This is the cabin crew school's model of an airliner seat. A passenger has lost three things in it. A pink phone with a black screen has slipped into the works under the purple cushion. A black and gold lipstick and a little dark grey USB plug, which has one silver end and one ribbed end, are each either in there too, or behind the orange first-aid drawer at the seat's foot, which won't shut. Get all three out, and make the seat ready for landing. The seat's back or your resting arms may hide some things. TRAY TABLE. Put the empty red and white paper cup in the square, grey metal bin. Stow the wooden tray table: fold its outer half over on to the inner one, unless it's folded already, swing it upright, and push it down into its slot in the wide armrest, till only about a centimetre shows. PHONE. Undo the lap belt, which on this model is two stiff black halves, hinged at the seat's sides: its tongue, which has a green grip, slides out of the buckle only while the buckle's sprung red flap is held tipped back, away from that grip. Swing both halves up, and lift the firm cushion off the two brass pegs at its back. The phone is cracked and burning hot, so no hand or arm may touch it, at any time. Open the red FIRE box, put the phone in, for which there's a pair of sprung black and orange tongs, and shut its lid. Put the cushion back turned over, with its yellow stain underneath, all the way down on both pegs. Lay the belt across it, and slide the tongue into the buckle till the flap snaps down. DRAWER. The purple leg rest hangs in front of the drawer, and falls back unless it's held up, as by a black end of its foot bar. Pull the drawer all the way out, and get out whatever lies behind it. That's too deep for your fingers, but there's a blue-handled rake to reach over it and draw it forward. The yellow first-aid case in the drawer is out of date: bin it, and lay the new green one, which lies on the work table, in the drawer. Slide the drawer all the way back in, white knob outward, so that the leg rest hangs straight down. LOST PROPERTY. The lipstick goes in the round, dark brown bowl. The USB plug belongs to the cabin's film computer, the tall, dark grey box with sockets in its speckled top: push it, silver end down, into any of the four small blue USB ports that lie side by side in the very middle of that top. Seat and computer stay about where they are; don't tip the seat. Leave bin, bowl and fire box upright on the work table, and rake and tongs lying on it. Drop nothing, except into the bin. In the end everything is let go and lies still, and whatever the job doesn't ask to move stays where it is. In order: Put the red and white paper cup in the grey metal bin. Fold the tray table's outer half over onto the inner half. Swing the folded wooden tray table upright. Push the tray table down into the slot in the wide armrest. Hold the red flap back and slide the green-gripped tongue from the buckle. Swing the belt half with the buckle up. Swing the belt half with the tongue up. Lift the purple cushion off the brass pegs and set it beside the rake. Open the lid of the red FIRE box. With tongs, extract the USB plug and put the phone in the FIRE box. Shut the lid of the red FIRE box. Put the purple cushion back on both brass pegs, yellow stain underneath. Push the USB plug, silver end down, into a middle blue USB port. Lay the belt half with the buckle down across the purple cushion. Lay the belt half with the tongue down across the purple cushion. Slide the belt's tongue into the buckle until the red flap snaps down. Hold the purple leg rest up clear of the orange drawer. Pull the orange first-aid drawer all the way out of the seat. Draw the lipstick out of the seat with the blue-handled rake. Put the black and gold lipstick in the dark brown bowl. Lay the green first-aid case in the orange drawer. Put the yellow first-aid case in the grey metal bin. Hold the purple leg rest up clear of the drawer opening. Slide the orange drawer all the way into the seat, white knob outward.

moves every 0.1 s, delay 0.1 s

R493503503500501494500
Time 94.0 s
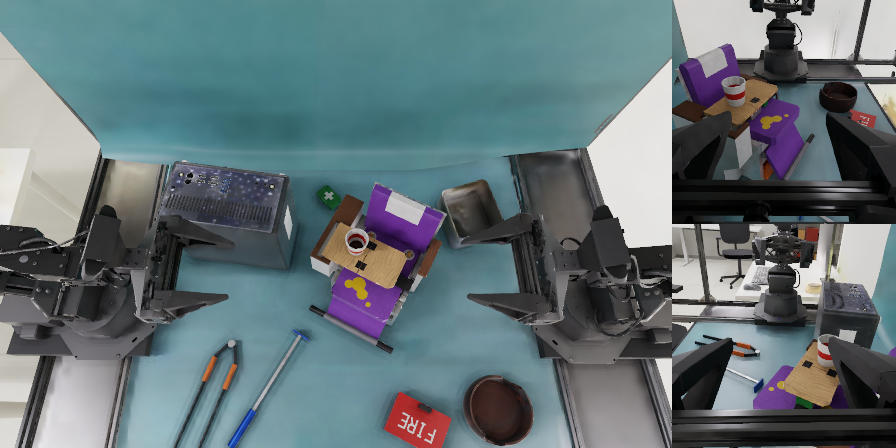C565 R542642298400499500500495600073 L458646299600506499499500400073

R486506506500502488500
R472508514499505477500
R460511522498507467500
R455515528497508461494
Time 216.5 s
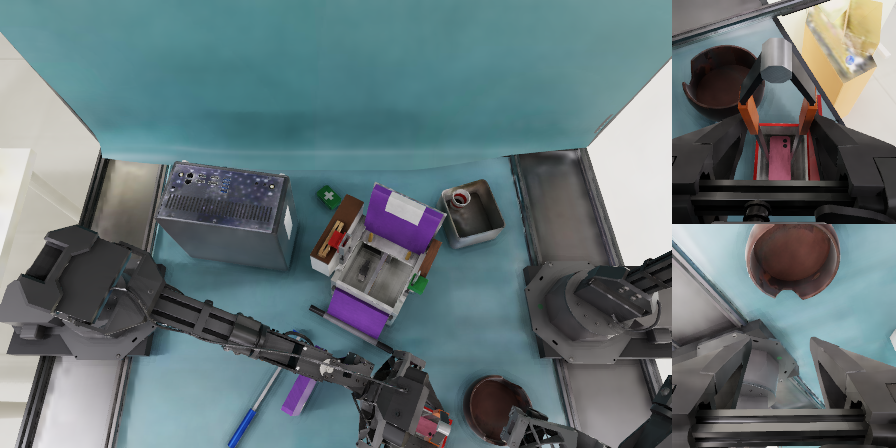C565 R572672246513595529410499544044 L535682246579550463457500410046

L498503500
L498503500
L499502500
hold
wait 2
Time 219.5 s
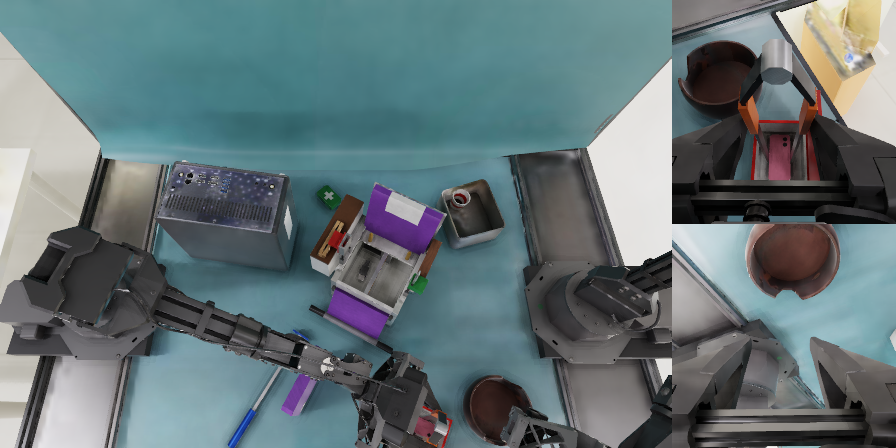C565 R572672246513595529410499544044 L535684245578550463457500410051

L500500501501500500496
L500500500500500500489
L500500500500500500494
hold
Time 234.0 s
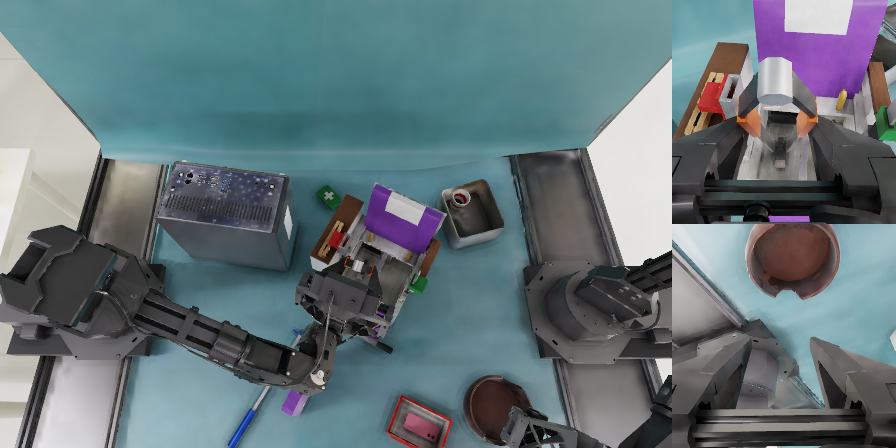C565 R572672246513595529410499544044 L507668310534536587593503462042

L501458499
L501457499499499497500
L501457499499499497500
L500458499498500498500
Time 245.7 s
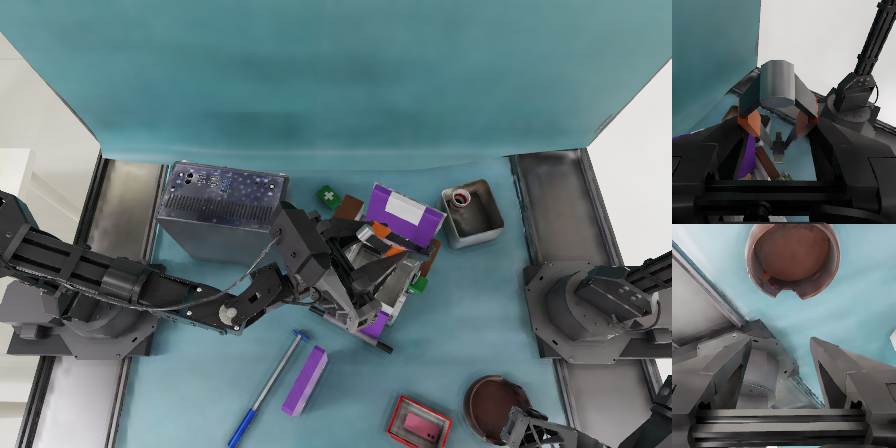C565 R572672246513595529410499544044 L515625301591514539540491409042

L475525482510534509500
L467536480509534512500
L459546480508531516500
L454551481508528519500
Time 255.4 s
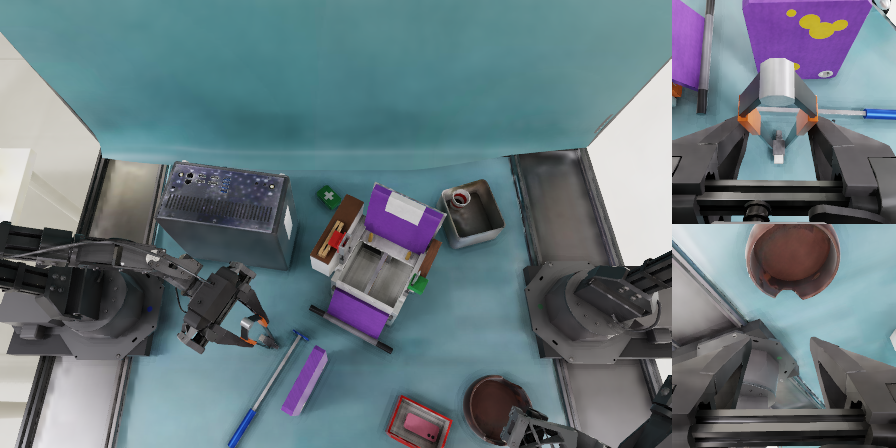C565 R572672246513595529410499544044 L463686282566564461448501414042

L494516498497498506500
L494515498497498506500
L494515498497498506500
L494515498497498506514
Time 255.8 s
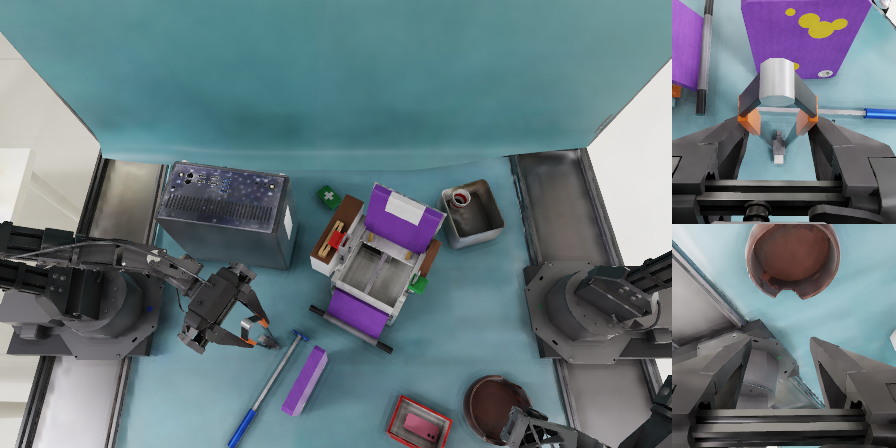C565 R572672246513595529410499544044 L463686282566564461448501414042

L494515498497498506500
L495514498497498506496
L494515498497498506491
L494515497497499505500
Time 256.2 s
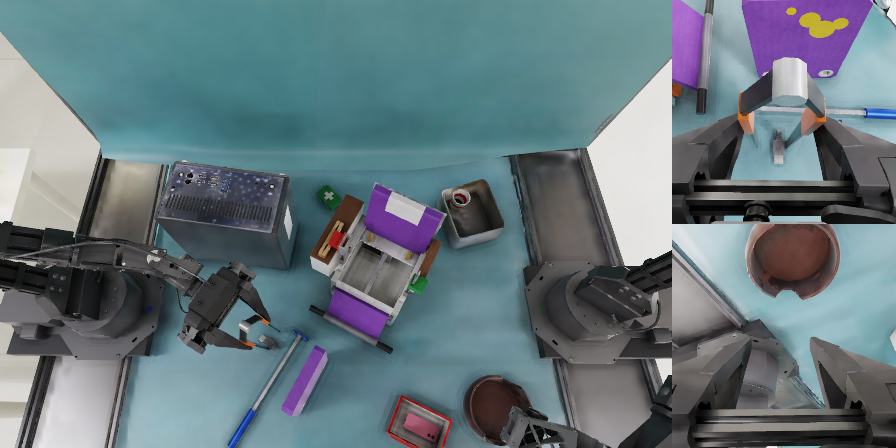C565 R572672246513595529410499544044 L463686282566564461449500414046

L494515497497499505500
L494515498497498506500
L495514498497498506500
L495514498497499506500
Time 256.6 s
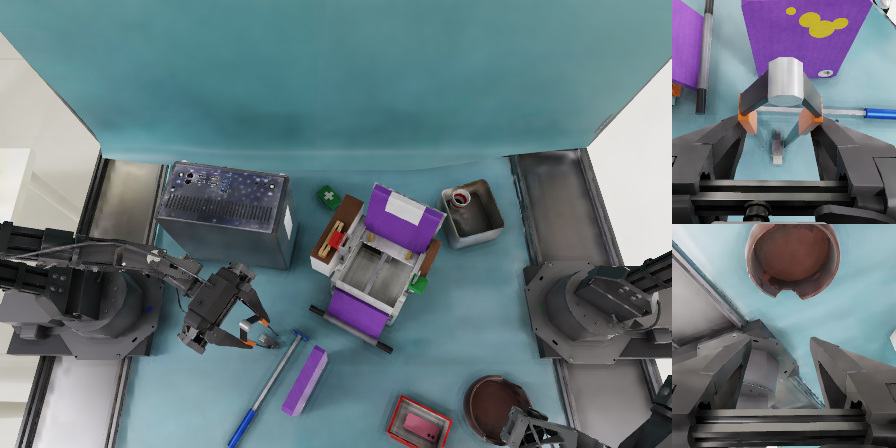C565 R572672246513595529410499544044 L463686282566564461449500414046

L495514497497499505500
L495514498497498505500
L495514498497498505500
L495514498497499506500
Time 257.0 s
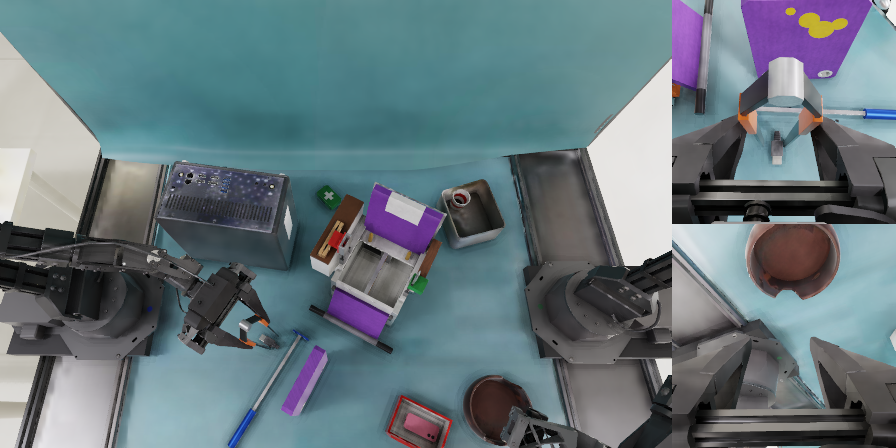C565 R572672246513595529410499544044 L463686282566564461449500414046

L495514498498499506500
L495514498498499505500
L495513498497498505500
L496512498497498505500
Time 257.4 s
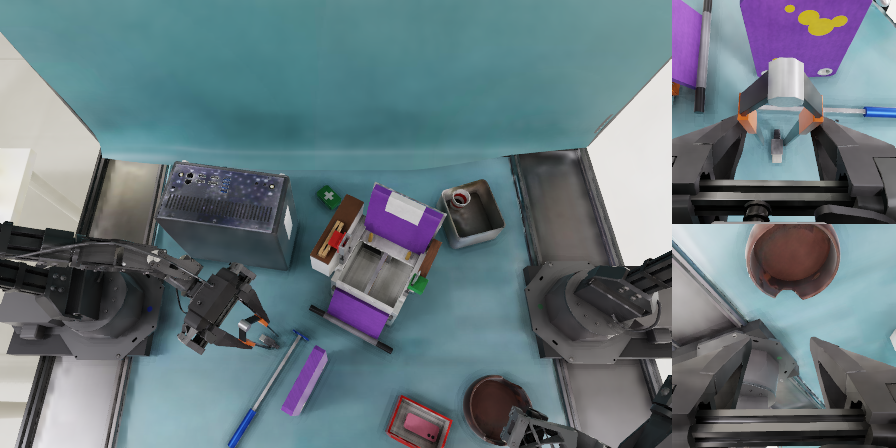C565 R572672246513595529410499544044 L463687282566564461449500414046

L496513498497498505500
L496513498497498505500
L495513498497498505500
L494514497497499506500
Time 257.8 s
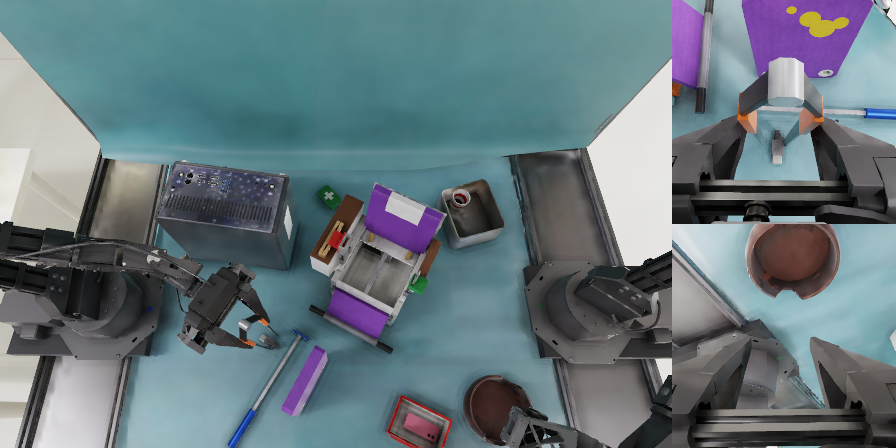C565 R572672246513595529410499544044 L463687282566564461449500414046

L495513497497499506500
L495513498497499505500
L495513498497499505500
L496513498497499505500
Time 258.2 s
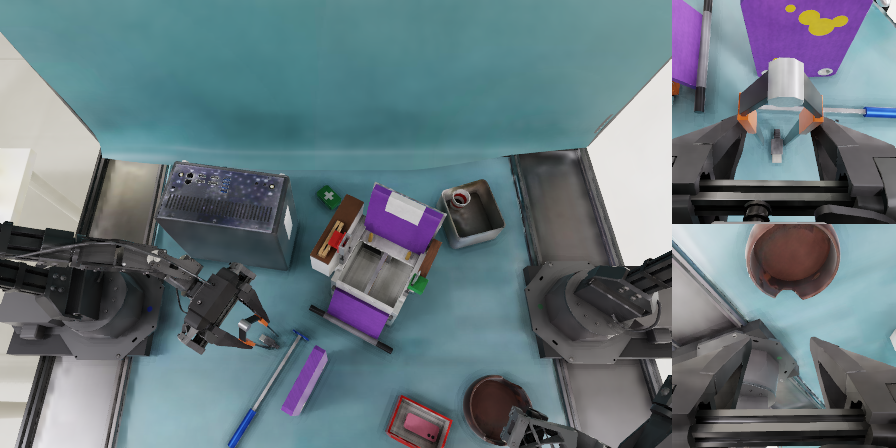C565 R572672246513595529410499544044 L463687282566564461449500414046

L496513497497498505500
L495513498497498505500
L496513498498499505500
L495513498498499505500
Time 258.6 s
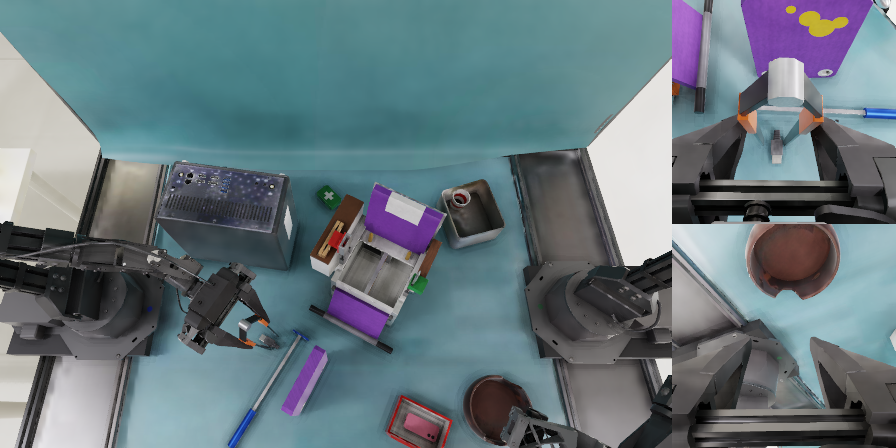C565 R572672246513595529410499544044 L463687282566564461449500414046

L495513498498498505500
L496512498497498505500
L495512497497499505500
L495512497497499505500
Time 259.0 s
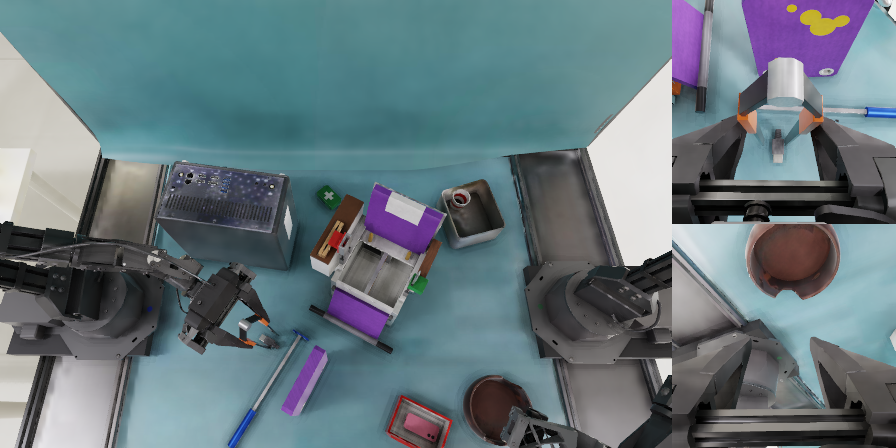C565 R572672246513595529410499544044 L463687282566564461449501414046

R491503494500500500495 L496507497497499505500
R483505489501500500495 L496502497497499505500
R463512478501500500484 L498490498497499504500
R446517470501501500487 L501478499497499503500
R435523467500501500480 L502472499498499503500
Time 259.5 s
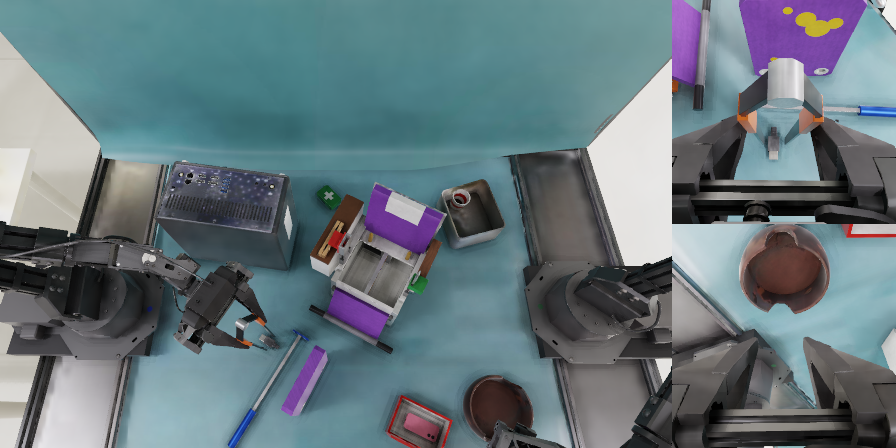C565 R562676239514594530410499543028 L462682281565565460449498414046

R432526468500500500486 L502470500499499503500
R435529472499499501485 L501475499497498505500
R439531476498499502491 L500480497494497507500
R459530488498500502491 L496499492486493516493
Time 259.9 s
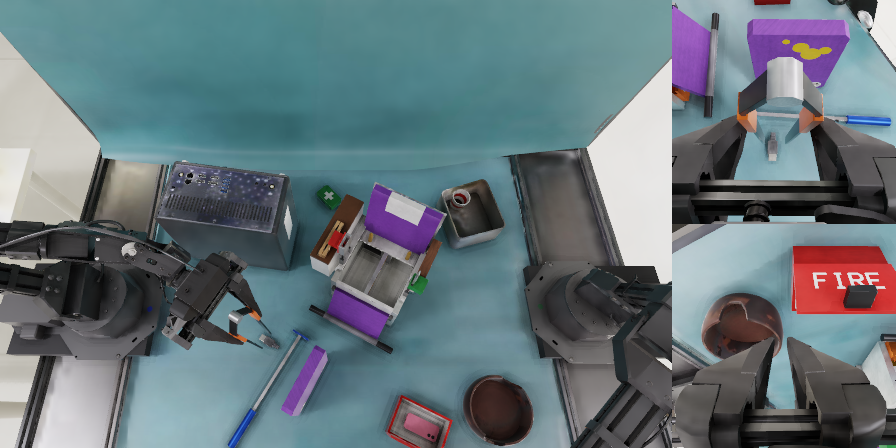C565 R540687229514594531409500542003 L462671281563566460451495413046

R478528498 L492515487480488524493
R492517507497500503500 L489528485477484531490
R501509513496500503500 L487533483477483534493
R506500519494500503500 L485534481478483536490
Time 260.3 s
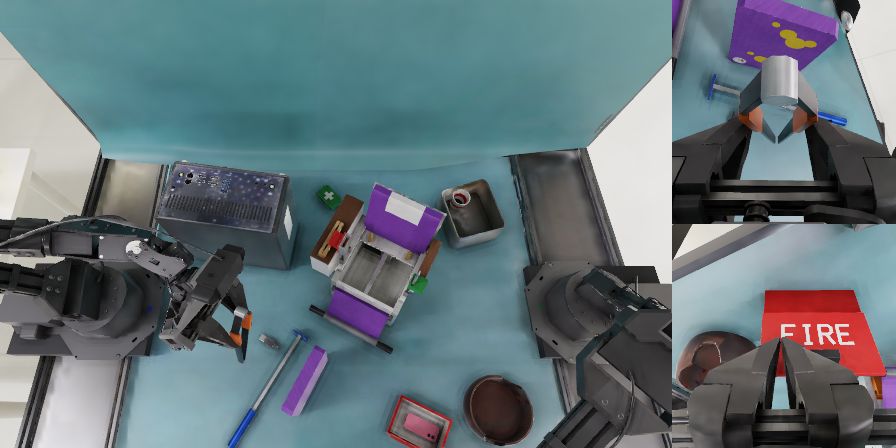C565 R536697230513595529409499542000 L458676278549574454474462411037

R506491522491500505500 L485534481479482537491
R506491523490501505500 L484533481481481538486
R507494523490501505500 L483532482483480538487
R508499522491501505500 L482531483486480538481
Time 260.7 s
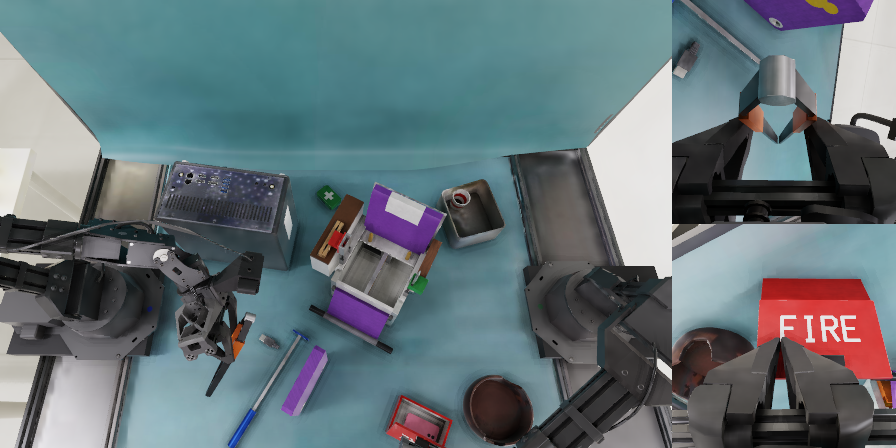C565 R538698237509597521409499542000 L452686273528580446518441421036

R508502521491501505500 L481531483488480539481
R506494517493500504500 L481530484490479540476
R504485513494500503500 L480529485491479540476
R505470515496508502500 L480529485494479540472
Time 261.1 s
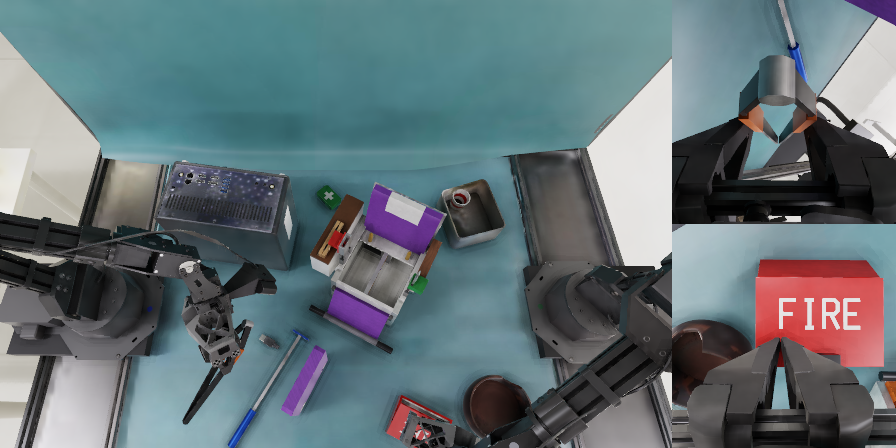C565 R541698243505599513409499542000 L446695269506581442562451439036

R507459519497516502500 L479529486495478540472
R512457531498529501500 L480527487497480538470
R516460541499538501500 L480525488499481536490
R517464546500544502500 L484520490499486527490
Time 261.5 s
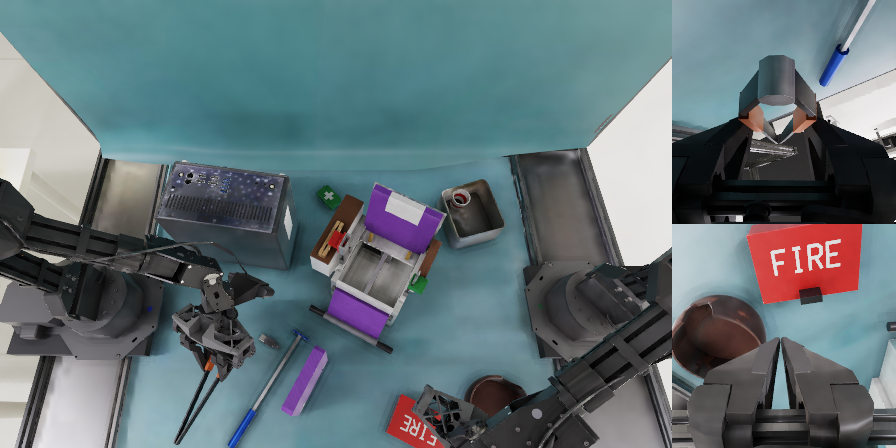C565 R545685252507599510426499567000 L440702267487579440590484460036

R518466547500545502500 L487515492499491520490
R520468546499545503500 L491510494499495513490
R520469545499545503500 L493507494499497508490
R520471543499544504500 L494505495499498506490
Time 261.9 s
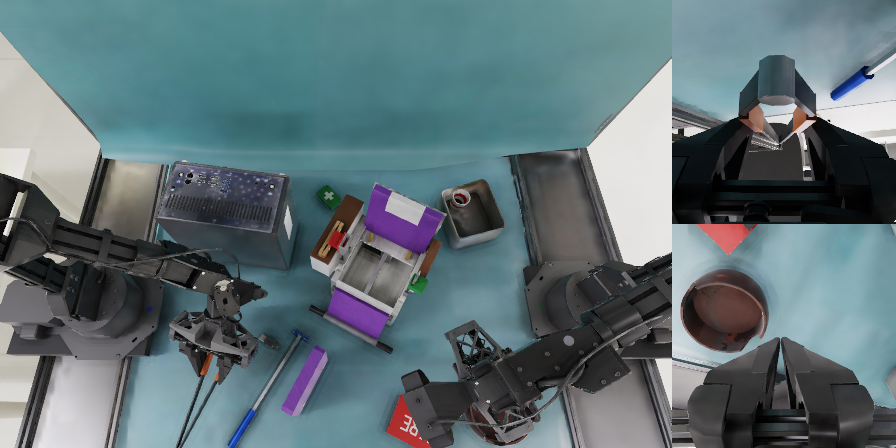C565 R551673268507600505474497597000 L438705266481577439594496466036

R521472542499544504500 L494506495499499505490
R521473540499543506500 L494506495499499505490
R520475538499542506500 L494506495499499505490
R515482529499531505500 L494506496499499505490
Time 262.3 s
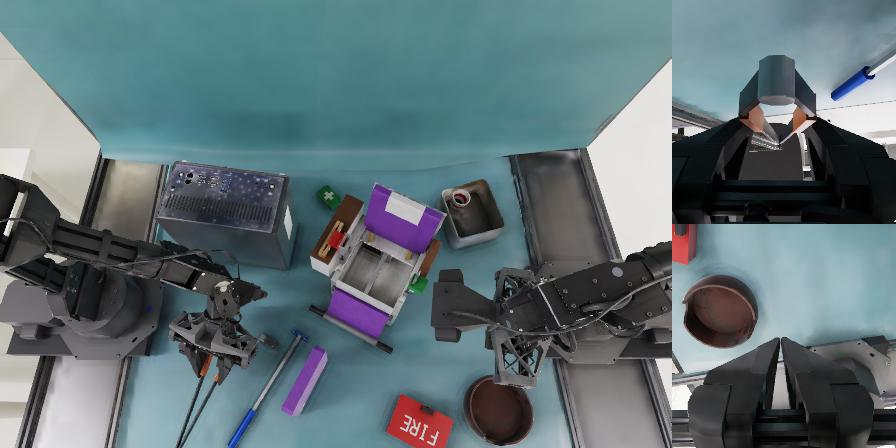C565 R559663281502600501529498596000 L438705265481577439594496466036

R511489521500521503500 L495506496499499505490
R506496510500511501500 L495505496498498505490
R503500505500505500500 L494505496498498505490
R501502502 L494505496499498505490
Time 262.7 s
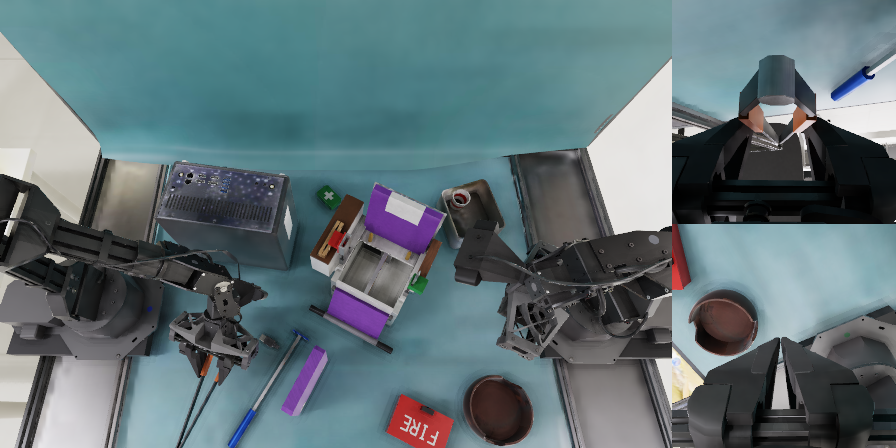C565 R561660286498600500545500589000 L438705265481577439594496466036

R500502502 L494505496499498505490
R500502502 L494505496499499505490
R500502502 L494505496499499505490
R500502502 L494505496498498505490
R500502502 L494505496498498505490
R500502502 L494505496499498505490
R500502502 L494505496499498505490
